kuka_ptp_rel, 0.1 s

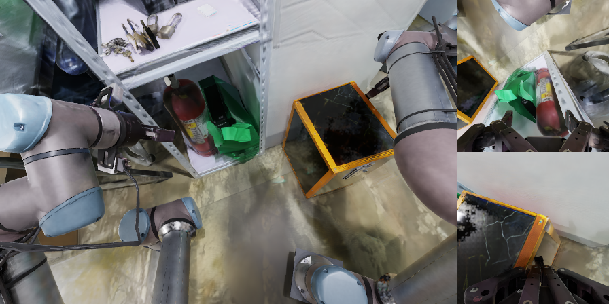R joints -93 -119 -72 -87 113 123, 652 -376 394, -12 39 -91, 78 -54 -33, 0. L joints -60 -34 -115 -96 75 29, 262 230 606, 49 -2 -87, 3 100 -1, 88. Camera 58 -90 1048, 37 23 -90, 26 -96 -14

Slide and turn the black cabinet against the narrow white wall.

R: PTP_REL {A1 0.04, A2 0.04, A3 -0.07, A4 0.02, A5 0.01, A6 0.08}
